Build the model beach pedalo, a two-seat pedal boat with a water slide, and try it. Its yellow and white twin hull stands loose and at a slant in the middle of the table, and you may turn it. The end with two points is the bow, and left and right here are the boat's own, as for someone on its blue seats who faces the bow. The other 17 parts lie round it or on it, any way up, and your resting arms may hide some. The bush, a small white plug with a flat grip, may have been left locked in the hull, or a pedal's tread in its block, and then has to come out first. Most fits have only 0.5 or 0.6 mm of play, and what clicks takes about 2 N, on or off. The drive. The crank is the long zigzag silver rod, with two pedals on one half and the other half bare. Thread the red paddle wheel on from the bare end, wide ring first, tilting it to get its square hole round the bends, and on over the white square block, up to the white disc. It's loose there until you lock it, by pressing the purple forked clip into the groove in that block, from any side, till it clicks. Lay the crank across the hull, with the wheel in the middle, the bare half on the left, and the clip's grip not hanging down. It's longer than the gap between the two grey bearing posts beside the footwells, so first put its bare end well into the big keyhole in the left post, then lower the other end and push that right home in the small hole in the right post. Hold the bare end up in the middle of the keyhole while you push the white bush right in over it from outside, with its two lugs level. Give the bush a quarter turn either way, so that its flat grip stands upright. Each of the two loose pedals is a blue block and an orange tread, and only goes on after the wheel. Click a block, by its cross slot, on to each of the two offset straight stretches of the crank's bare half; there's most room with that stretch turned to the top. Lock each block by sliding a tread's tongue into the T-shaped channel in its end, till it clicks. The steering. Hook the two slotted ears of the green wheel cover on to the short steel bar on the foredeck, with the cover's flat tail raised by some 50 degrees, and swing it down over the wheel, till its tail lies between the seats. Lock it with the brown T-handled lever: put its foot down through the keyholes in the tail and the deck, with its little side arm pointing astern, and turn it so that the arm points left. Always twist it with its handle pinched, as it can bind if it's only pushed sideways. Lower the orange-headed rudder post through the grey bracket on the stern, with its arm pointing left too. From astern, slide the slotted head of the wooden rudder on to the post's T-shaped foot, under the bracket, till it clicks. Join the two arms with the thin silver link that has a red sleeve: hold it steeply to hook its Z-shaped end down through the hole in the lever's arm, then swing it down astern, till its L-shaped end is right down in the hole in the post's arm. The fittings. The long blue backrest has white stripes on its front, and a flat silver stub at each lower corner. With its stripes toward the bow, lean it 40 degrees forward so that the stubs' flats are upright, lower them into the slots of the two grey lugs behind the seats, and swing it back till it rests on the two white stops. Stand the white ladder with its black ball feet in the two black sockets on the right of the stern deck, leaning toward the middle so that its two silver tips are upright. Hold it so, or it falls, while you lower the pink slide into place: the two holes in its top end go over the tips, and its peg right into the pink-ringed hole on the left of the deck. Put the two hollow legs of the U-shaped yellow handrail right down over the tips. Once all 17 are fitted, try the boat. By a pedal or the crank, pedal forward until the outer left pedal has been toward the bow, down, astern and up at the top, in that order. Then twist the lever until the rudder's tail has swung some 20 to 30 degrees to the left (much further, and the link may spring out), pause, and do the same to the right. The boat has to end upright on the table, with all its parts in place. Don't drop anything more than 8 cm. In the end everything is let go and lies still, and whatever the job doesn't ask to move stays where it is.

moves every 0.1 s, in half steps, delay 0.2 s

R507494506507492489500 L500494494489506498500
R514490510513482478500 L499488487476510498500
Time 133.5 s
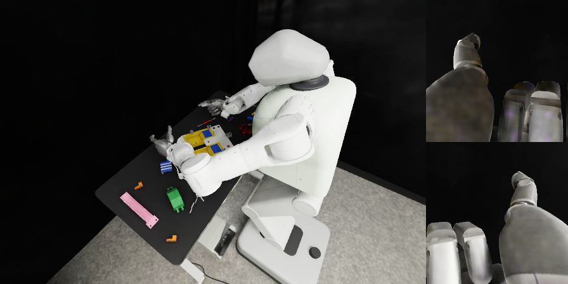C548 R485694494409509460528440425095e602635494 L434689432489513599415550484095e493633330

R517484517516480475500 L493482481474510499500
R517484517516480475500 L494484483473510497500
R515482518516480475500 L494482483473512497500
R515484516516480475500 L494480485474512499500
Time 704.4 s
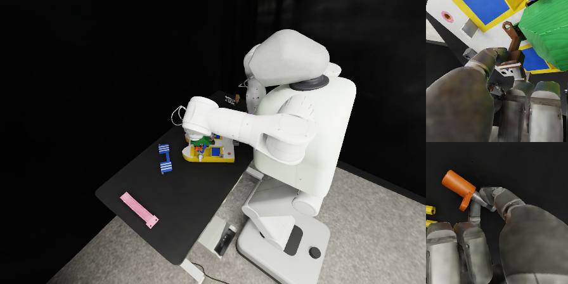C548 R572730497534594502506500400008e556603470 L502710445527596501492501600016e492608369

R499496503
hold
hold
hold
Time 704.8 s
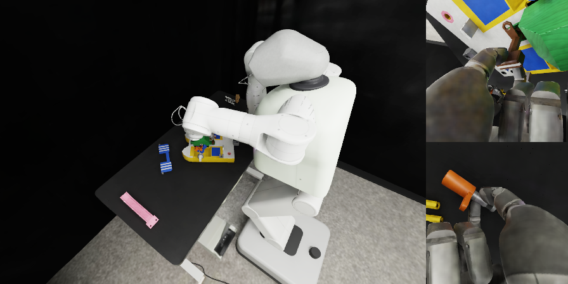C548 R572727498534594502506500400008e556600471 L502710445527596501492501600016e492608369

R488500502497508508495
R475498503494518513495
R476498505492520514495
R476498505492520514495
R474498505492522514495
R474498504492520514495
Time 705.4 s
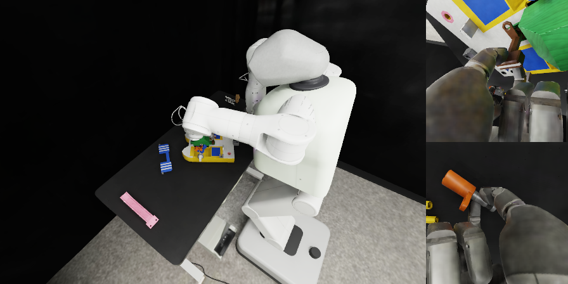C548 R567727498525597494495495400008e559598475 L502710445527596501492501600016e492608369

R475496503490518514495e511490511
R474494504490518514495e510488509
R472494504492518514495
R484496502495512508495
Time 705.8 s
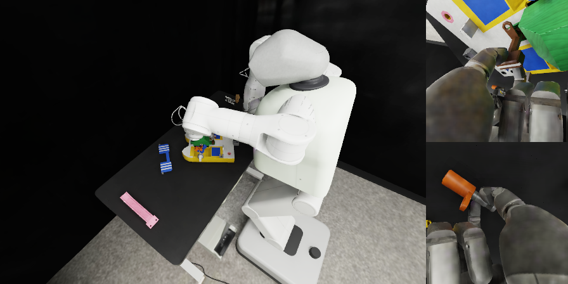C548 R561726499512598484480487403008e564596479 L502710445527596501492501600016e492608369

R484496502493512509495 Le496506491
R475494501490516512495 Le496508491
R474492504490516512495e515492511
R482494503495512508495e507494506
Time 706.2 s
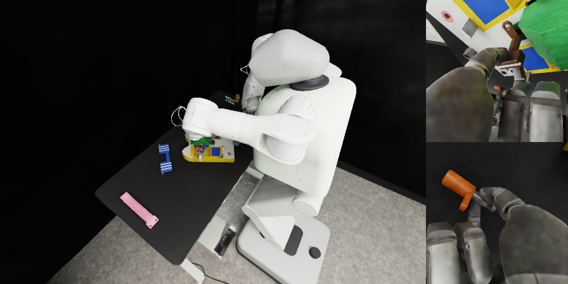C548 R556725499503597477471479407008e567594482 L502710445527596501492501600016e492608369

R480494503495512508495
R475492503492514512495
R474490504490516514495
R482492503492512512495
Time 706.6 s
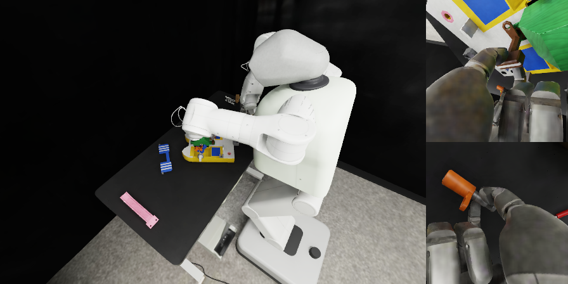C548 R552724500493596472464471411008e570593485 L502710445527596501492501600016e492608368

R482492503491512510495
R475490503492514512495
R474488504490516514495
R482490503491512510495
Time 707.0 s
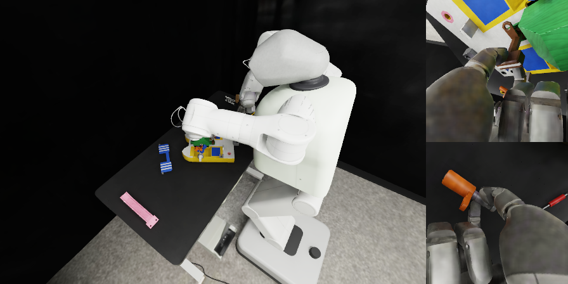C548 R547722501482593467459463417008e575592488 L502710445527596501492501600016e492609368

R482490505491512510495
R478488504490514512495
R476486505490514514495
R482488505493512511495e510496505
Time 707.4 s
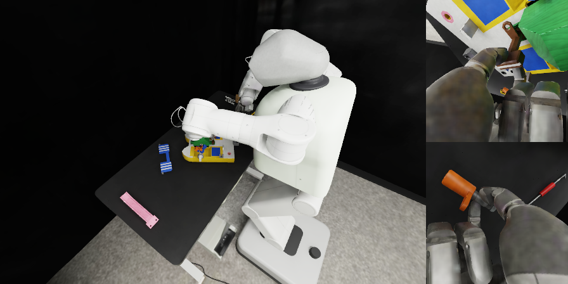C548 R543720501472589463455454423008e579592491 L502710445527596501492501600016e492609368

R482488505491512510495e510496505
R478484504490512512495
R479482506489514515495
R484488504491512510495
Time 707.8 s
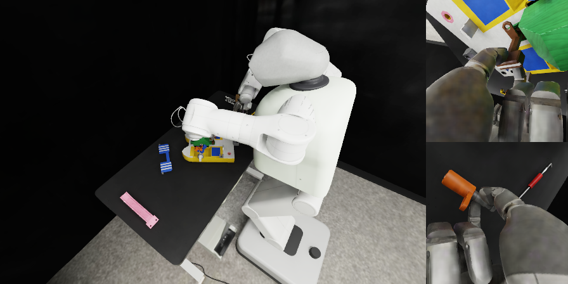C548 R538716502460582460453444432008e583591493 L502710445527596501492501600016e492609368

R484486504491512510495 Le496506491
R482482505488514513495 Le496508491
R481480507489514515495
R489488504493510511495
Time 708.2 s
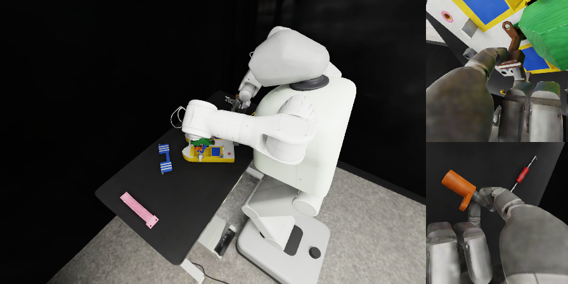C548 R535713503449575458453435441008e588591495 L502710445527596501492501600016e491609367

R488486502492510512495
R484480504486514514495
R483478506485514516495
R485478506485514516495
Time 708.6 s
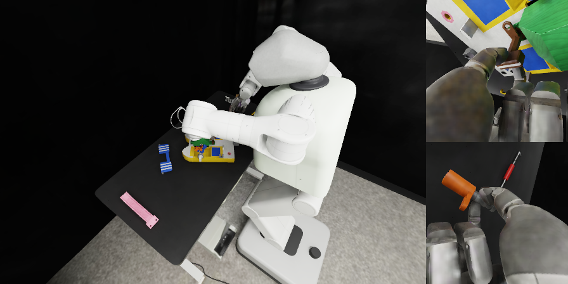C548 R532710503440568458454428449008e592591497 L502710445527596501492501600016e491609367

R487476505485516516495e524498506
R489476504487514516495e521498505
R490476502485514516495
R492474501483516517495
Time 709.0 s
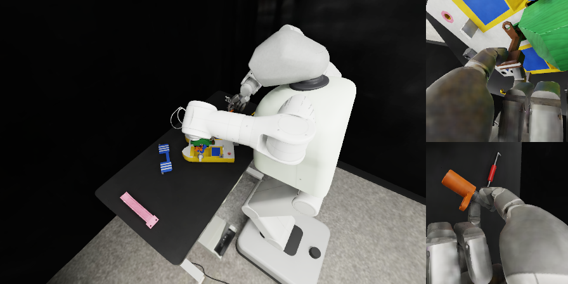C548 R529705505427554458460416463008e599592499 L502710445527596501492501600016e491610367

R494478502486514514495
R496476501485512516495
R497472499482514520495
R497478499484512515495
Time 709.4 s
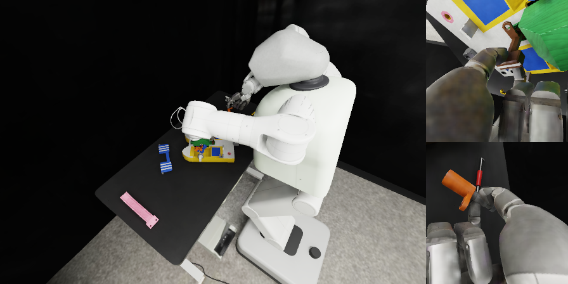C548 R527700505418542460466409475008e604592500 L502710445527596501492501600016e491610367

R499478496486512514495
R500474494483514517495
R500476496485512516495
R504476494484510515495
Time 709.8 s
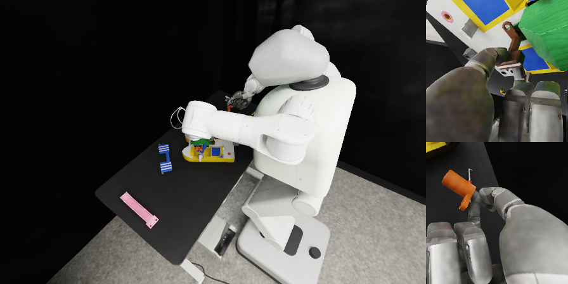C548 R527694504410524465477403491008e613594501 L502710445527596501492501600016e491610367

R505474492482510515495
R505474490482512515495e525502499
R502484495491508510495e510498498
R502484495491506510495
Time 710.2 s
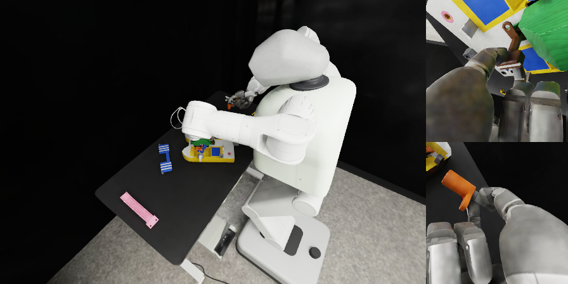C548 R528689502405510470488401505008e619596501 L502710445527596501492501600016e491610367

R504480488485508512495
R506476487483508513495
R503482492489506511495 Le497506493
R503482490489506511495 Le496508491
